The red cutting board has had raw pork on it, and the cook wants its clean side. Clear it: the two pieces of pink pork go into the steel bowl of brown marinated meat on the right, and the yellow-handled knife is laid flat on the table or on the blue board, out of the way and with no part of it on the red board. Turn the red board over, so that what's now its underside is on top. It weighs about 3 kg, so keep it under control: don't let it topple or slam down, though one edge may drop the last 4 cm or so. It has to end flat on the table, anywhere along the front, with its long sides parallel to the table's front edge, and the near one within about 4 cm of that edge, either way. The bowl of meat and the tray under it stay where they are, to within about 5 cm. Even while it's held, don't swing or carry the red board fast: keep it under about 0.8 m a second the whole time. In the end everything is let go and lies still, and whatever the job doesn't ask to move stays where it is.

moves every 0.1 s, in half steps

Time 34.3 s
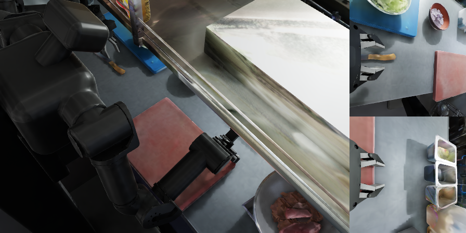C555 R558790405542583535563501423050e476735334 L427772526532589467428500430052e344696496

R491490487496500505500
R495456487494494490500
R498426486495486478500
R499450488497490483500
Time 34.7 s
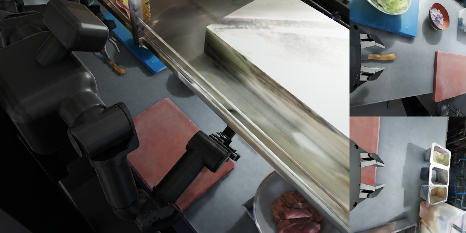C555 R557781402547581535567493426050e476733329 L427772526532589467428500430052e344696496

R497488492498498495500
Re506496492
Re508496493
R502502496
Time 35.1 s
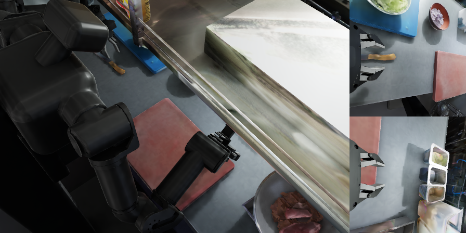C555 R556780402548581535567492426050e477732327 L427772526532589467428500430052e344696496

hold
hold
hold
hold
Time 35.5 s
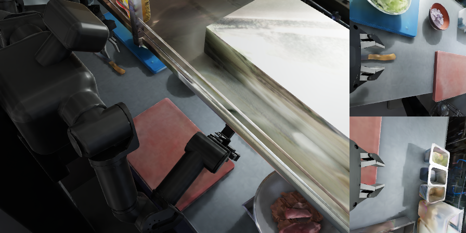C555 R556780402547581535567492426050e476732327 L427772526532589467428500430052e343696496

hold
hold
R490490489497494492500 L507498481503500493500
R482480478496490485500 L514496462509502486500
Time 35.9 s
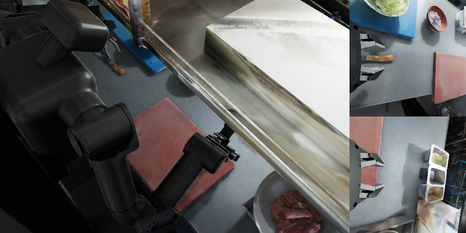C555 R555779400550579535568489428050e475731324 L429772525536588470428505430052e342695495

R471474464492486479500 L512498439512506484500
R463472458492484474500 L512500428514506480500
R465480466493486481500 L505502438510504485500
R462488464491486482500 L505502438510504485500
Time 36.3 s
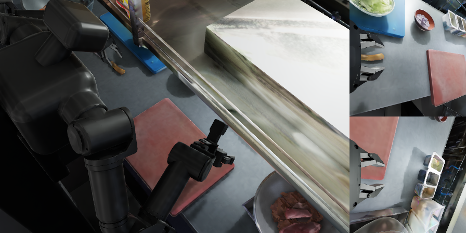C555 R550773394559572537572475436050e470725309 L432771513547585477428522434052e334694489

R465480461492484476500 L514498434514504480500
R464488465493486481500 L511498436510504483500
R462498459493488481500 L511498436509502482500
R459498456492486476500 L517496433512502479500
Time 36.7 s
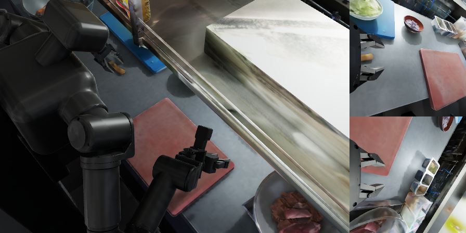C555 R544770387567563541572459444050e464715297 L436770502558580485431539439052e329696480

R457506460491488482500 L512498439510504483500
R456508461493486483500 L512496437510504483500
R454504458493484477500 L518496431512504479500
R458512458491488482500 L513498435509504482500
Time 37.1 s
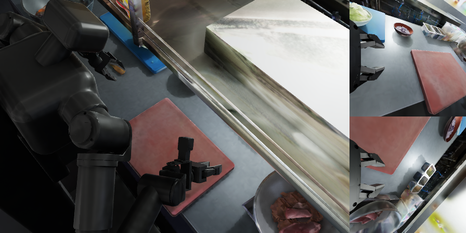C555 R537769381572554545570447452050e459704288 L439768492568573491435553446052e325698473

R456514457491488482500 L505502434509504482500
R455506456492484476500 L504500427513504477500
R457514460492488485500 L500504436508504484500
R459512460492488485500 L490508438508504484500
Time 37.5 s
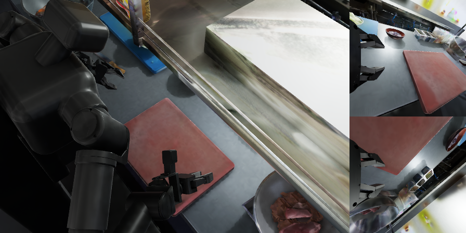C555 R529770372575544549564433462050e456694283 L441768479578562496443569454052e321698464

R458504458492484476500 L485508433515504478500
R461512461493488483500 L481512438507502486500
R461512461493488483500 L478512440507502486500
R457502460493484477500 L476510435514504480500
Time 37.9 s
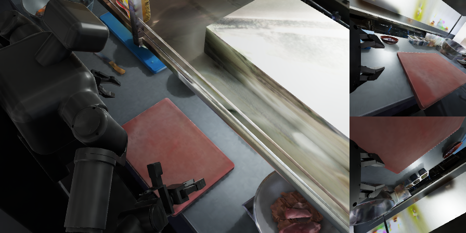C555 R521770365576533556555422471050e455688280 L438768468587550499453581464052e318697456

R461510461493488483500 L474516439507502486500
R463508462492488480500 L473516441507502486500
R459502460492484476500 L473512436514504480500
R462508464493488483500 L476514440508502484500
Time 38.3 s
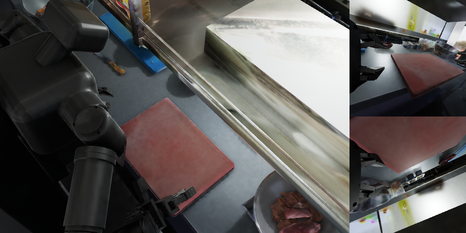C555 R513770357575524561544413480050e455685279 L434770456593537501464590474052e316696448

R462508464493488481500 L476514440508502484500
R459504460493486477500 L474512434514504480500
R465508463493488483500 L476514444509502486500
R464508465493486481500 L479518446510502485500
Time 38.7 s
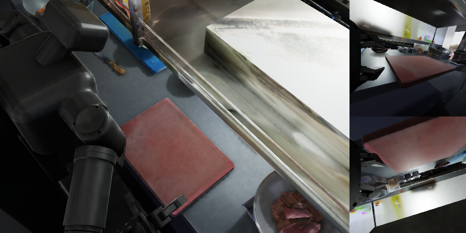C555 R507771351573517566534407487050e454684279 L430772446596526501474595481052e316696442

R459506460492484474500 L478520439515502478500
R469510467493488481500 L482520449510502485500
R473524474494488480500 L487528454510502485500
R469538472491484472500 L488538452515502478500
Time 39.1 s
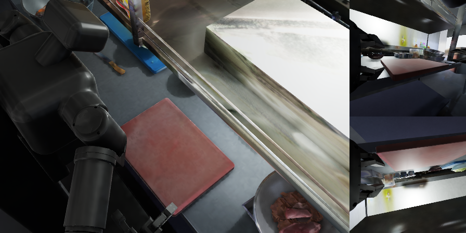C555 R498774343566507575516401495050e454687280 L425776434600510500490599494052e319702435

R481532480493490481500 L493532463507502486500
R488538488497490483500 L502540477505502489500
R483552485496486476500 L504552478511502487500
R491566491494492484500 L510558483506500492500
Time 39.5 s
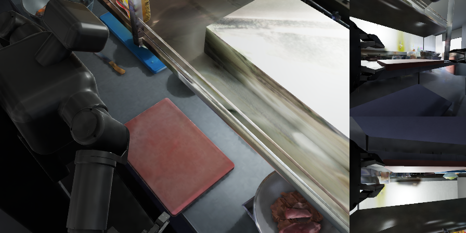C555 R494783339560501580502400500050e452697284 L424786428600501499499600500052e325710431

R506566505497498492500 L519550493
R515546520 L527534500
R520530527e495538524 L531520499
R525514532e495522515 L537508498
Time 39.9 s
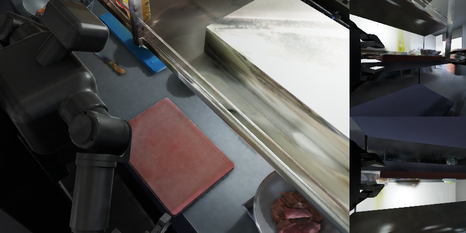C555 R495792342559501581501400501050e452706289 L429792428600500499500600500052e331717430

R528504529 L535502497
R518498522 L524500496
R515496520 L521498497
R516498519 L520500496
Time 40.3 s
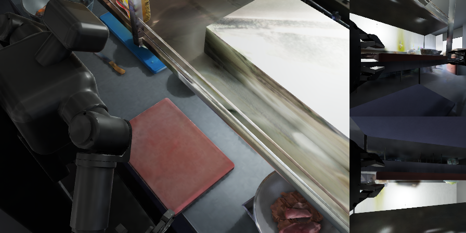C555 R498792346559501580501400501050e452708290 L434792428600500499500600500052e333719430

R517498519 L519498498
R515498516 L517498497
R512498512 L512498497
R510498511 L511498496
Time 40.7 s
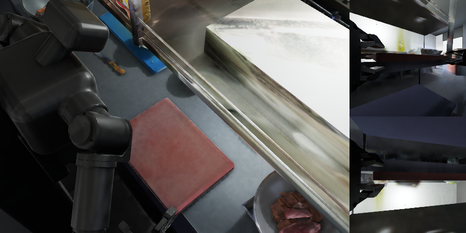C555 R500793348559501580500400501050e452708291 L436792428600500500500600500052e334720430

R510498511 L511498496
R510496511 L511498496e504504511
R510498511 L512498497e504506511
R511498510 L508500497
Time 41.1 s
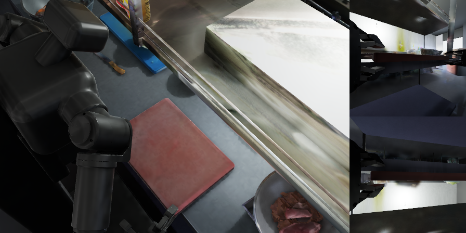C555 R501793349559501581500400501050e453709291 L438792428600500499500600500052e335721431

R508498506501500498460 L504500497500500500460
R505498504500500500460 L501500498500500500460
R504498502500500500461 L501500498500500500460
R504498502500500500476 L501498498500500500477
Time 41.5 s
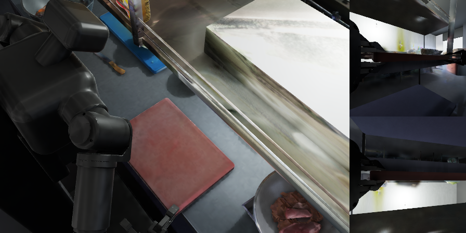C555 R502792350559501581500400500024e453709291 L438792428600500499500600500024e335721431

R504498502500500500476 L501498498500500500477
R504498502500500500476 L501498498500500500477
R504498502e492504503
Re492504503
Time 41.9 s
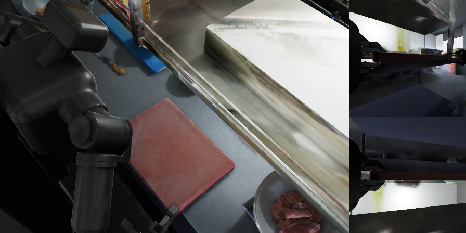C555 R502792350559501581501400501024e452709291 L438793428600501500499600500024e335721431

hold
hold
hold
R495486506499494502505 L496486505495504502490
R489474514497488507500 L490474511491510505490
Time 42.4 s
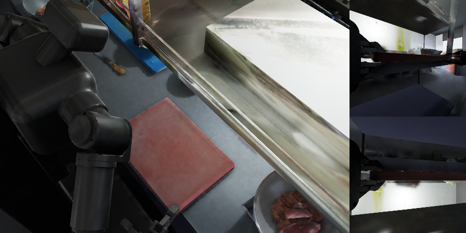C555 R502791351558503582502400502024e453707290 L438791428600502498498600498024e333719433

R478466527496474509500 L482466523491518505490
R472466535497466510500 L477464533491522505490
R473468538497462510500 L476468537493524505490
R473470538499462511500 L476470537494524504490
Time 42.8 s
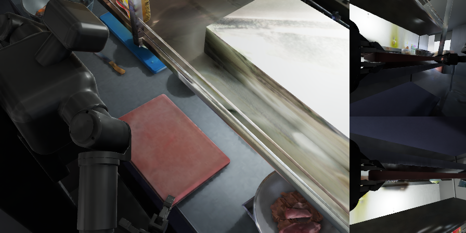C555 R497786356540508591508400505025e460699285 L434786433599506484493599492024e328715445

R474474536500462509500 L476472537492526503490
R476476537500464509500 L476476540492526503490
R476478537500464509490 L479476543495524502490
R477478538501462507490 L480476541495524502490
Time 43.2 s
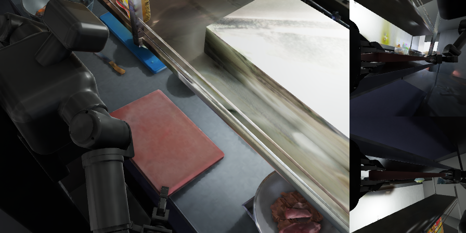C555 R491781364511511599514401509025e473695285 L429781440593507464488598488024e327709462

R480478537503462508504 L481478540493524501490
R483480536503464508500 L483478541494524499490
R484482532503464508500 L484480537494524499490
R485482531505464509490 L485482535491524500490
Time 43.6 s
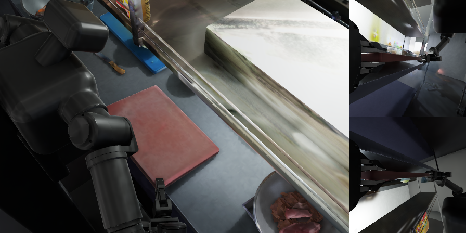C555 R485777370483509598519403512025e483695288 L424777446585506448485598485024e331707474

R490482531505466509490 L485482531491524500490
R492482530505466507504 L487482532491522500490
R494482526505466507500 L488482530491522500490
R497484525505466509500 L491484527491524500490
